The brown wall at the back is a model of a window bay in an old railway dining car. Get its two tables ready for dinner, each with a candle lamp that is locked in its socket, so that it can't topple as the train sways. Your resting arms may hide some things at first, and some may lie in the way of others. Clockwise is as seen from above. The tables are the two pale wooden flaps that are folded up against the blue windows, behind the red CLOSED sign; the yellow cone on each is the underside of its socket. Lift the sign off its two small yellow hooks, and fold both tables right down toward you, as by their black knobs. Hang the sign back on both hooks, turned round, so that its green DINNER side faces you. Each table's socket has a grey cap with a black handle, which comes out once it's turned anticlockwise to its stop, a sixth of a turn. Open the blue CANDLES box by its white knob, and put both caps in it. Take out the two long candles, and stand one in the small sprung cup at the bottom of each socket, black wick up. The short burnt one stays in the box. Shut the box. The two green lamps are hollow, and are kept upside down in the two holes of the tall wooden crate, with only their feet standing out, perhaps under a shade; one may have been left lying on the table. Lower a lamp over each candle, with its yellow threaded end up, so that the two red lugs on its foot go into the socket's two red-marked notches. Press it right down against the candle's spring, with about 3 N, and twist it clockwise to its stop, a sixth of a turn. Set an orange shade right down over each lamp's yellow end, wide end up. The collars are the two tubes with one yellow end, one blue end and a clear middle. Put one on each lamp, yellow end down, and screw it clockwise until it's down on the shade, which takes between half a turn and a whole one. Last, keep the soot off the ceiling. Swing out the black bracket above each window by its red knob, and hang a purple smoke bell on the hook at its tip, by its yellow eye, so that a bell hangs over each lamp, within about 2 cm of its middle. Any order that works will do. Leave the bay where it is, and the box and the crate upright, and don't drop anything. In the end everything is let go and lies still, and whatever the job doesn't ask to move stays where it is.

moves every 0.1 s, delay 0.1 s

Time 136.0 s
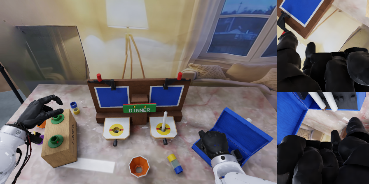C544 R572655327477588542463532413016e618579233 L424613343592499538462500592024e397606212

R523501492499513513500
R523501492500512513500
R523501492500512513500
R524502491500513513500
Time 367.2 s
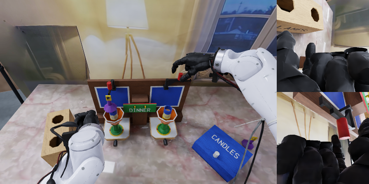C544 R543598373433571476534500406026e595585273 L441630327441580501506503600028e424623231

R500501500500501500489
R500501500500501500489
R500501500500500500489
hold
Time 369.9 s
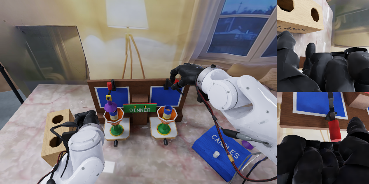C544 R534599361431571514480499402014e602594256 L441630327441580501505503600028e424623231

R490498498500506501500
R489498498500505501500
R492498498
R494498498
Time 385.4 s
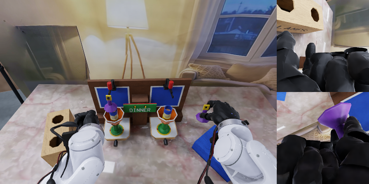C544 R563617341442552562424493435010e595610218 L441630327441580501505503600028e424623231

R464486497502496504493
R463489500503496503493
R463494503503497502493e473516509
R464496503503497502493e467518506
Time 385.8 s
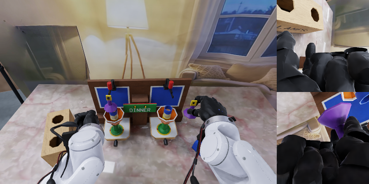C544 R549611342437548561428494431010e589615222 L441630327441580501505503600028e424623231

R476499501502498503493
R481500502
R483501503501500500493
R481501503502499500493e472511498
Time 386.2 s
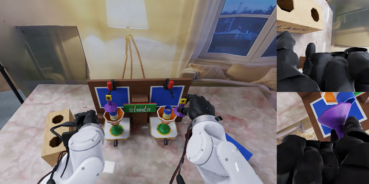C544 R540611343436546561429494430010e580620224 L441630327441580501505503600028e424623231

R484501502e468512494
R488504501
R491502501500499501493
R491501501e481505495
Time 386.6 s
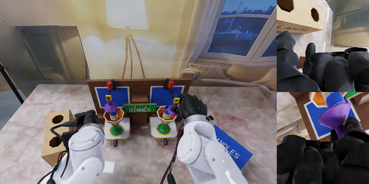C544 R535611344435545562430496429010e572623224 L441630327441580501505503600028e424623231

R491500501501499500493e477506494
R492502501
R493502501
R495501500
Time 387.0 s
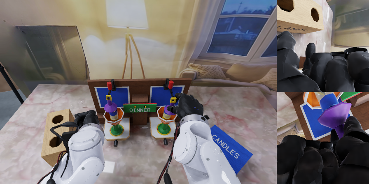C544 R532611345435544561431497428010e566624223 L441630327441580501505503600028e424623231

R497500500e491502496
Re492501496
hold
hold
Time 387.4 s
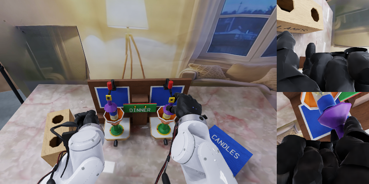C544 R531611345434544561431497428010e564625223 L441630327441580501505503600028e424623231

hold
R501500502500499500493
R502499505500498500493
R503499505
R502499505e492501502
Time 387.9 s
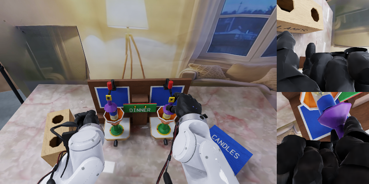C544 R531611346433544560432496427010e564625223 L441630327441580501505503600028e424623231

R501499506e490502503
R500499505
R500499506
R500499507
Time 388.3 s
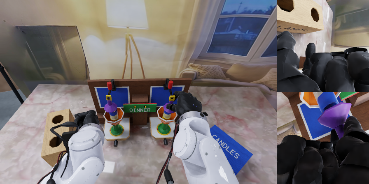C544 R532611348433544560432496427010e562625224 L441630327441580501505503600028e424623231

R500499505
R500499502
hold
hold
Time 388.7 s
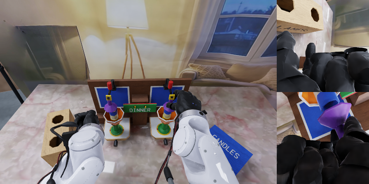C544 R532611349433544560432497427010e561625226 L441630327441580501505503600028e424623231

hold
R500499503
R499499506
R499499506
R499503504
R500506502
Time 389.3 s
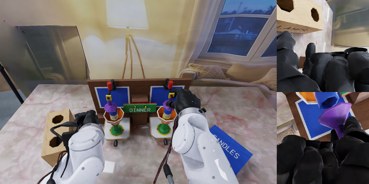C544 R532611351433544560432497427010e561625227 L441630327441580501505503600028e424623231

R500506500
R500504500499500501523
R500502500499500501523
R501501500500500500516
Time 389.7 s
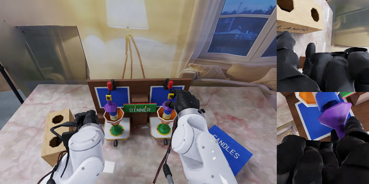C544 R531613351433544560432496427019e561625227 L441630327441580501505503600028e424623231

hold
hold
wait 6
R506501494
R512501489
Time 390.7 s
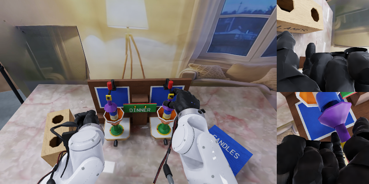C544 R532613351433544560432496427027e561625226 L441630327441580501505503600028e424623231

R521501482
R527502477
R520502484
R519508485500498501500
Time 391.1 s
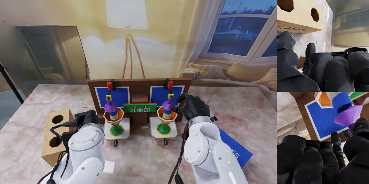C544 R539613344433544560432496427027e565624217 L441630327441580501505503600028e424623231

R520513482501496502500
R529519478500497502500
R527521477500496502500
R527521476500496502500
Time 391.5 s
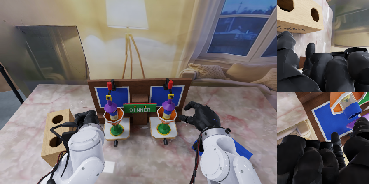C544 R547618337427540556437495422027e568621206 L441630327441580501505503600028e424623231

R524521477499497502500
R518515485
R514512488499498501500
R511510488500497502500
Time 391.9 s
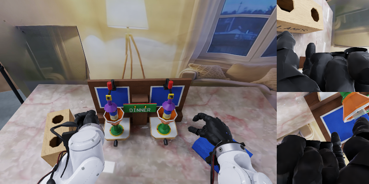C544 R554624329424537553441493419027e570617196 L441630327441580501505503600028e424623231

R513511488
R509509490500499500500
R507507493500498501500
R506506494
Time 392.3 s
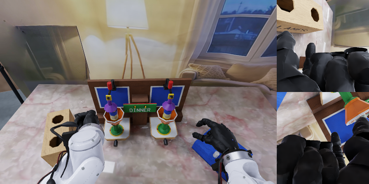C544 R558628325421535550444492418027e571614191 L441630327441580501505503600028e424623231

R506505495
R505504495500499500500
R505504495
R505505495500499501500
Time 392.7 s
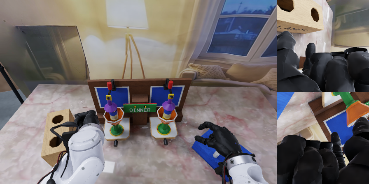C544 R560629323420535549445492417028e571613190 L441630327441580501505503600028e424623231

R503503497
R502502499
hold
hold
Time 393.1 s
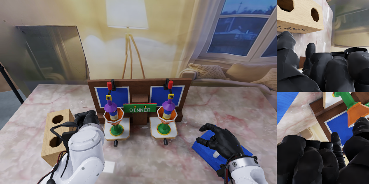C544 R561630322420534549445491417028e572612189 L441630327441580501505503600028e424623231

hold
hold
hold
hold
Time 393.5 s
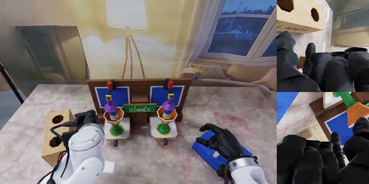C544 R561630322420534549446491417028e572612189 L441630327441580501505503600028e424623231

hold
hold
hold
hold
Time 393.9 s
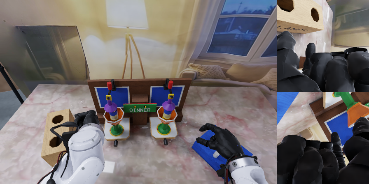C544 R561630322420534549446491417028e572612189 L441630327441580501505503600028e424623231

hold
hold
hold
hold
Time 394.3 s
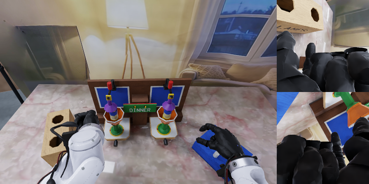C544 R561630322420534549446491417028e572612189 L441630327441580501505503600028e424623231

done
